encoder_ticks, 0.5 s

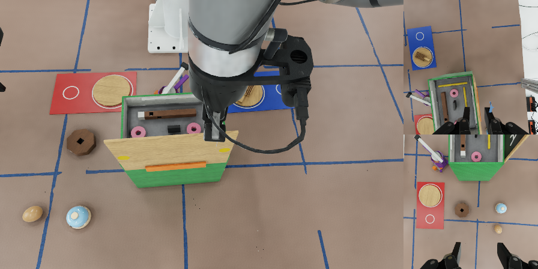R joints 67 -53 110 -125 129 -61, 566 -353 369, 0 0 -100, 100 3 0, 65. L joints -57 -166 -74 -60 -127 -128, 647 48 419, 0 0 -100, 99 -10 0, 30. Camera 844 2 810, -41 7 -91, 6 100 4
2814,1448,3303,622,3512,1356,65,1398,158,1206,1361,608,587,30

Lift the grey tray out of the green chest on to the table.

2814,1448,3303,622,3512,1356,66,1424,154,1178,1378,627,1235,30
